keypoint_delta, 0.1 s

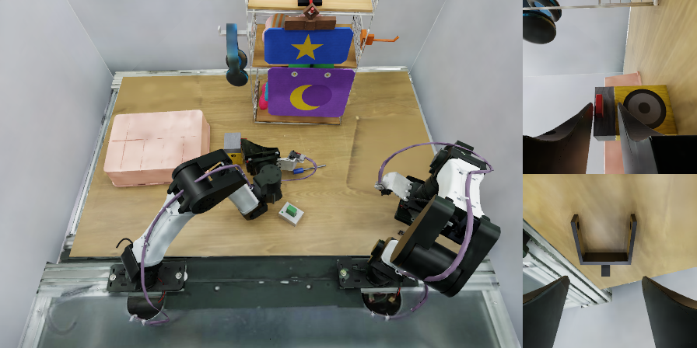R 416 787 300, 0 100 0, 43 0 90, 81. L -64 784 542, -22 0 98, -1 100 -1, 26. Camera 861, -2 87 49, 100 2 0

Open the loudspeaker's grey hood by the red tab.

R500500500498500496502500504 L502496502500492501499501499
